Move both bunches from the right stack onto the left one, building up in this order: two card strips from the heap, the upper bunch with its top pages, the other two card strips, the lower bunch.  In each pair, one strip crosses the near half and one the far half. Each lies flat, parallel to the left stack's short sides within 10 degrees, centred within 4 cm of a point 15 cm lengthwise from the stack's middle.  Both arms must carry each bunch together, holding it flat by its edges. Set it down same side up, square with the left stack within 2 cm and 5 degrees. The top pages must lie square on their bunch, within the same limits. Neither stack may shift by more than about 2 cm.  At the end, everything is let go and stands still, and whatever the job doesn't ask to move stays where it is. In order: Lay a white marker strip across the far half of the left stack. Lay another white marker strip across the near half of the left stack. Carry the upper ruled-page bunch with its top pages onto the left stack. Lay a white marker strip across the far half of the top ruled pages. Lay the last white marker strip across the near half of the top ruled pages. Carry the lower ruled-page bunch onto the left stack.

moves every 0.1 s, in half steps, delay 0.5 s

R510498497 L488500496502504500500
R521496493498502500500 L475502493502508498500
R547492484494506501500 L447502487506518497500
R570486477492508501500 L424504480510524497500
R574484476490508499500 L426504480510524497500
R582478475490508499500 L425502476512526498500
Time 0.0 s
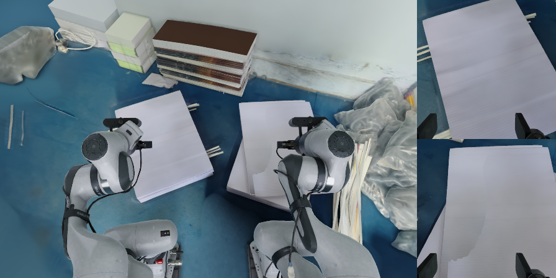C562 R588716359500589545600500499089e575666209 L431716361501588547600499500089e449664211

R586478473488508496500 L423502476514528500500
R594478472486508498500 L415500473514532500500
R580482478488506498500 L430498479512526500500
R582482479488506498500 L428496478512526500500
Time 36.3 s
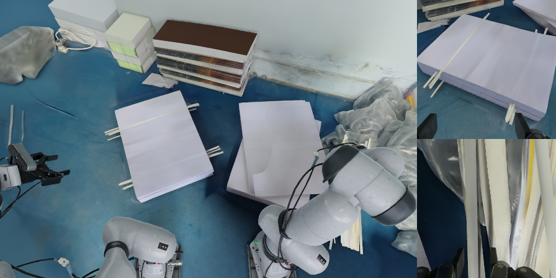C562 R672798342506598517594500467034e603647296 L362719342551569551571500430089e406672216

R496496499
R496496499
R496496499
R496496499
R496496499
R496496499
R496498497
R496498497
R494500497
R496500497
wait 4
R498500502500498500467
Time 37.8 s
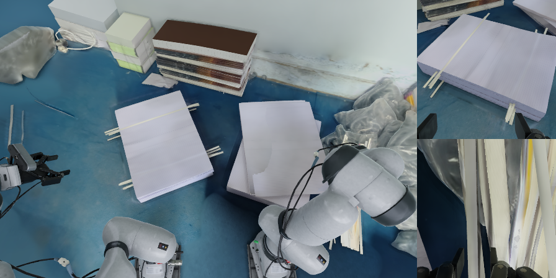C562 R672798342506598517594500467034e602646295 L362719342551569551571500430089e406672216

R498500502500498500467
R498500500500498500470
R496500499500500500481
R494492499500500500489
R490484499500500500489
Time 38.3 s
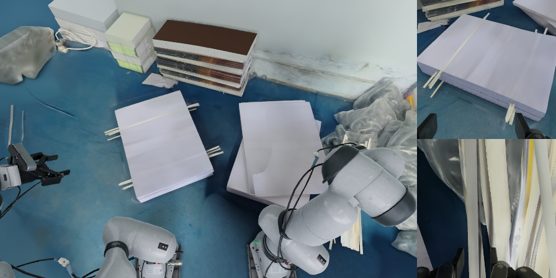C562 R672798342506598517594500467030e602646295 L362719342551569551571500430089e406672216

R482454498500500500489
R474428497
R466392497
R458366496
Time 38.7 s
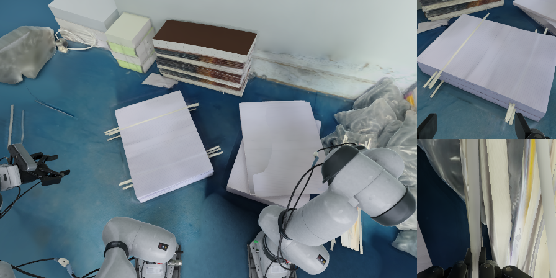C562 R671798342506598517595500468011e601646295 L362719342551569551571500430089e406672216

R454354498
R452352496
R458382494
R469412492
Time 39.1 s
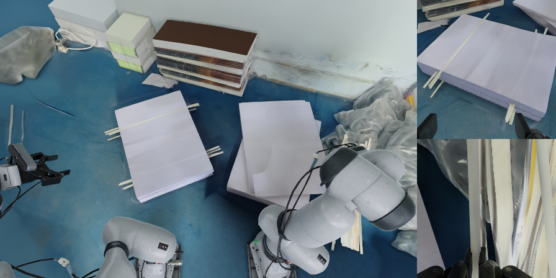C562 R669791342506598517595500469011e596643289 L362719342551569551571500430089e406672216

R481452491
R491482493
R499500496496504499490
R503506496496504499490
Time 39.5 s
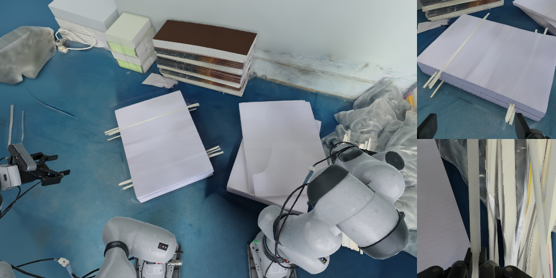C562 R664770343505598518595501469011e583638276 L362719342551569551571500430089e406672216

R504506499496504499490
R506504501
R506504503
R506504503
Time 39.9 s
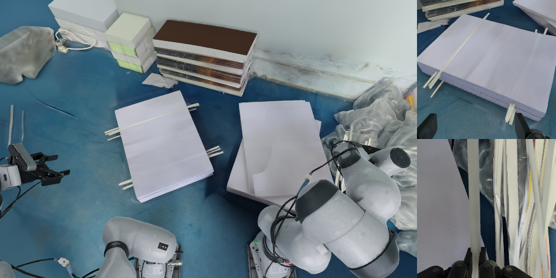C562 R661763342505598520595501469011e576637269 L362719342551569551571500430089e406672216

R503504504
R505502505
R505500505
R507498505
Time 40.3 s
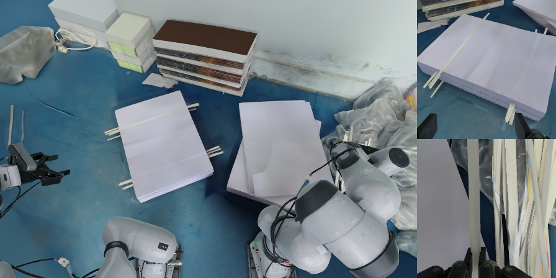C562 R661764341506598518595500468011e576637269 L362719342551569551571500430089e406672216

R508498503
R506498501
hold
hold
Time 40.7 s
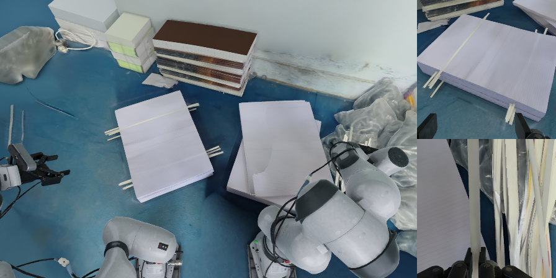C562 R660764341506598517595500468011e576637269 L362719342551569551571500430089e406672216

hold
hold
hold
R495500507498496500490e502500502
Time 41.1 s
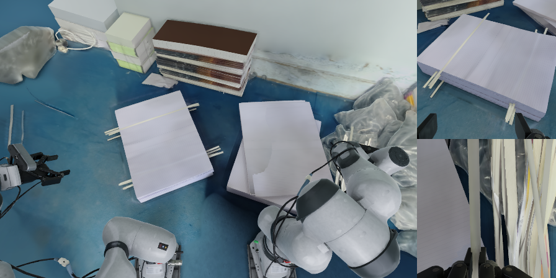C562 R661764342506598518595500467011e577637269 L362719342551569551571500430089e406672216

R486500528498490500490e505500509
R470498561496480499490e510500517
R449498596496468499490e516500528
R422498633494454499490e520502543
R390498663492442499490e523504557
R357500683490430499490e521506571
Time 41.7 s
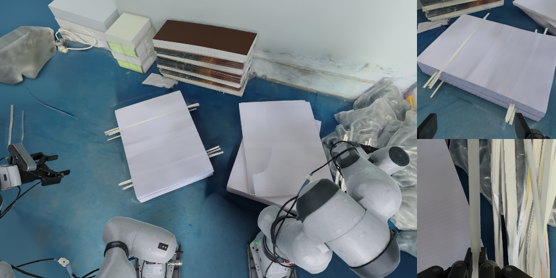C562 R661764342506598517595500468011e577637270 L362719342551569551571500430089e406672216

R321502696488420496490e515508583
R282504699488412496490e506512594
R338506638490436499490e502510573
R311508632490432497490e494514576
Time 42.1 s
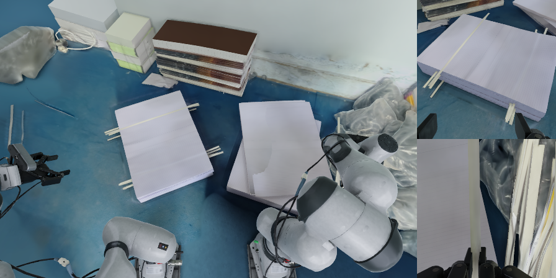C562 R651763359504598517599498487011e579638274 L362719342551569551571500430089e406672216

R276510623490424497490e481518580
R205510624491408495490e462522590
R262510591492430497490e466518570
R226514570492424497490e448524572
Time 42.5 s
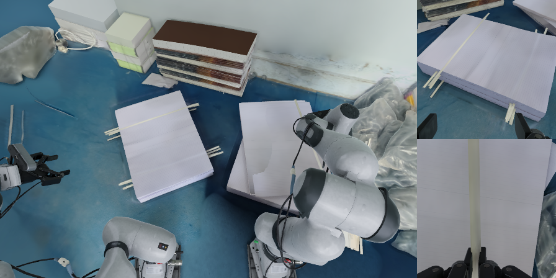C562 R620762389500599514596496527011e579639284 L362719342551569551571500430089e406672216

R195516546491416495490e432528572
R272512528493436495490e444522553
R233514505493430495490e431528551
R209518473493424495490e417532545
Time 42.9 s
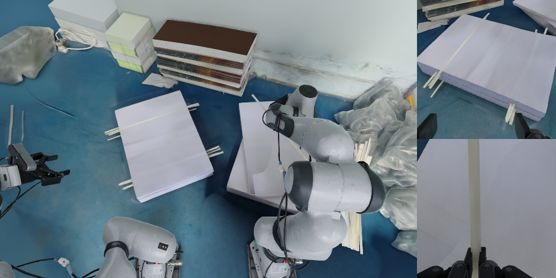C562 R584763406498599510580495560011e575641294 L362719342551569551571500430089e406672216

R281514475495440495490e437526534
R243516444495434495490e422530528
R231520414493430495490e413534521
R299514431494446497490e433526515
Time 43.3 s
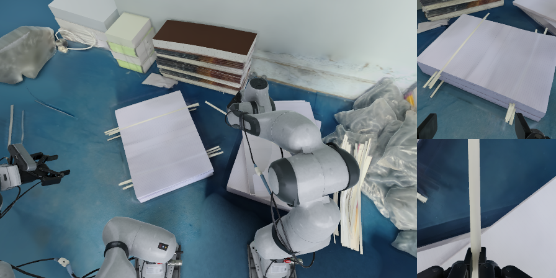C562 R541765410497600507553495585011e566644302 L362719342551569551571500430089e406672216

R281516402494442497490e422530508
R286518383495440495490e421532500
R279518359495436495490e416534493
R286518346495438495490e417534487
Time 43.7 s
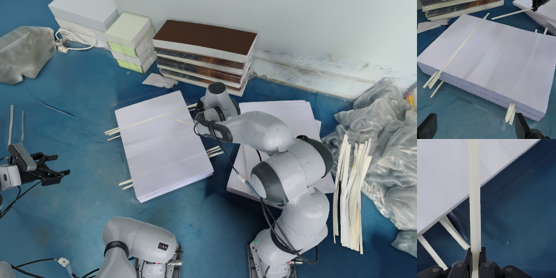C562 R506767404498600505525496597011e556647305 L362719342551569551571500430089e406672216

R322516355494446497490e427532484
R370512388494458497490e443526486
R422508431496472497490e465518493
R465502473496484497490e484512502
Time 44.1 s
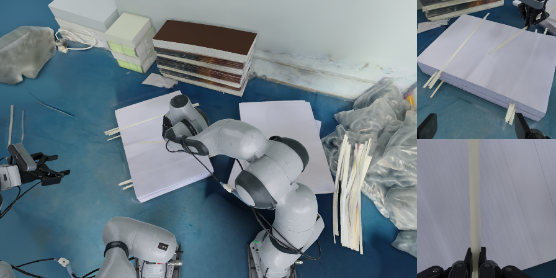C562 R467770384499600503491497600011e543651305 L362719342551569551571500430089e406672216

R492498499498492500490
R503496506496494499490
R503496504
R504496503
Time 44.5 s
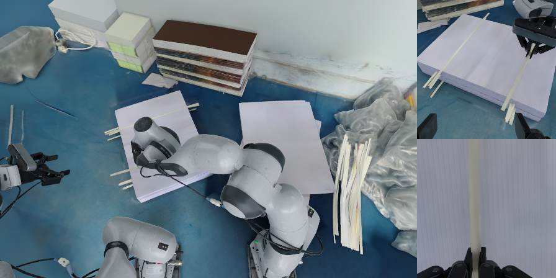C562 R442773362500600501468499595011e533655302 L362719342551569551571500430089e406672216

R502496500
hold
hold
R497500496
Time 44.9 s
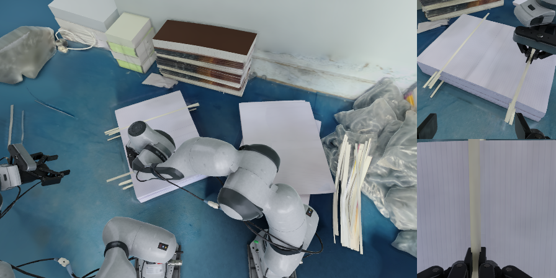C562 R440773362500600501466499594011e532656302 L362719342551569551571500430089e406672216

R497500496
R497502496
hold
hold
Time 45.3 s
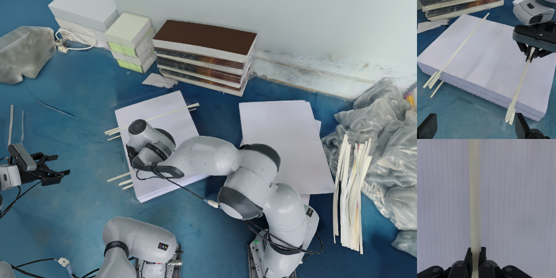C562 R441773363501600501465499594011e532656302 L362719342551569551571500430089e406672216

hold
hold
hold
hold
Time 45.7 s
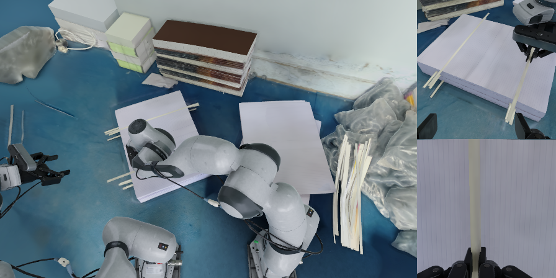C562 R441773362501600500464500593011e532656303 L362719342551569551571500430089e406672216

R500508500
R500518500
R500538500
R500558500
R498562502
R495562505
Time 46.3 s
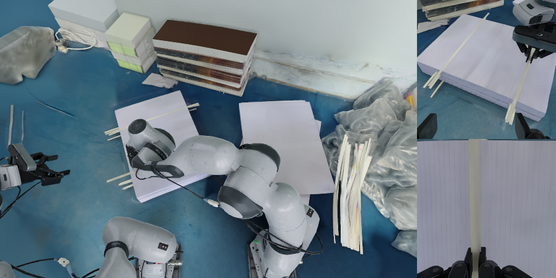C562 R441773362500600500464501593011e532656303 L362719342551569551571500430089e406672216

R495546505
R495530505505500505490
R495516505505500505490
R497508506505500505490
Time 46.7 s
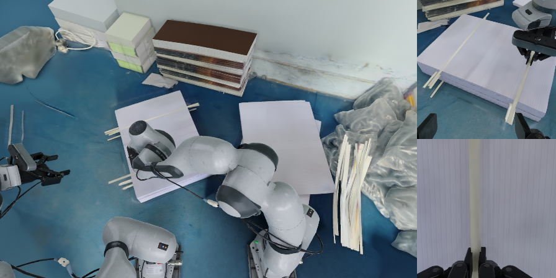C562 R441779361502600498465502593011e530658304 L362719342551569551571500430089e406672216

R499506506506500503520
R499506504506500503520
R499504504506500503519
R499502504506500503509
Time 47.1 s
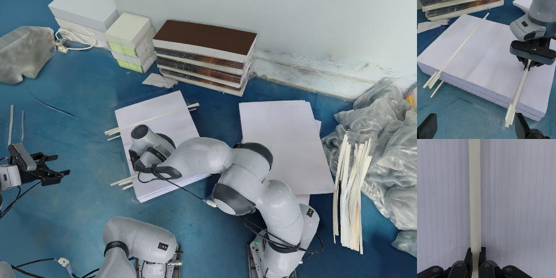C562 R441785361501600498465503593011e528661306 L362719342551569551571500430089e406672216

R499496504
R499488504
R499464504
R501440504
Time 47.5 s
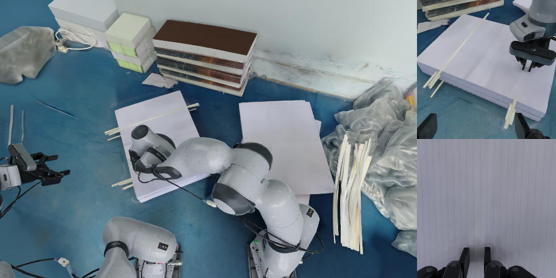C562 R440785361501600498465503593026e528661306 L362719342551569551571500430089e406672216

R504408503
R508386499
R511394495
R511410493
R511446491
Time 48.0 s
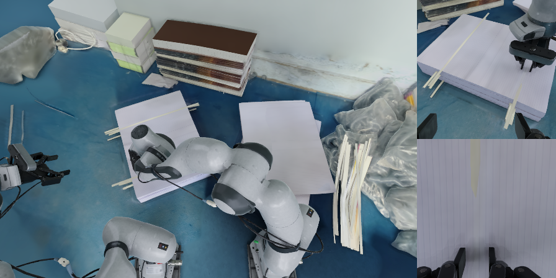C562 R440783362500600499465501594030e529660305 L362719342551569551571500430089e406672216

R511474489
R511492491
R511498491
R509496493
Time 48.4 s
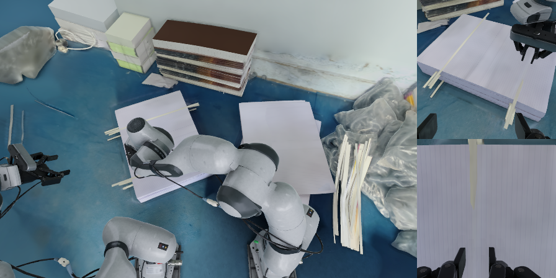C562 R439769363500600500465500594030e532656303 L362719342551569551571500430089e406672216

R509496493
R509496493
R509496493
R509496493
